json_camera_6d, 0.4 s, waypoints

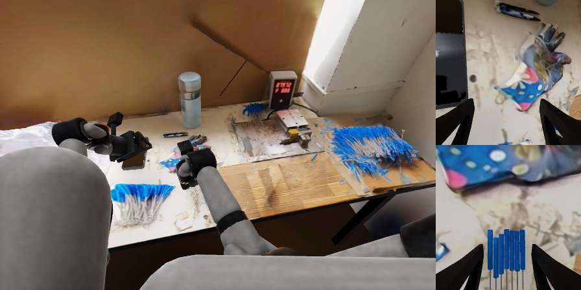R -89 114 742, -21 29 93, 91 -30 30, 47. L -256 15 727, 40 12 91, 87 -37 -34, 62. Base. Camera 629, 0 -70 -72
{"right": {"position": [-0.089, 0.114, 0.742], "rotation": [-0.364, -0.909, 0.203, 0.908, -0.297, 0.297], "gripper": 0.047}, "left": {"position": [-0.256, 0.015, 0.727], "rotation": [-0.291, -0.923, 0.252, 0.868, -0.366, -0.335], "gripper": 0.062}, "base": [0.000, 0.000, 0.000]}

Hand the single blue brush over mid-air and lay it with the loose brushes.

{"right": {"position": [-0.059, 0.067, 0.714], "rotation": [-0.279, -0.942, 0.188, 0.941, -0.229, 0.249], "gripper": 0.048}, "left": {"position": [-0.256, 0.015, 0.727], "rotation": [-0.291, -0.923, 0.252, 0.867, -0.366, -0.337], "gripper": 0.062}, "base": [0.000, 0.000, 0.000]}
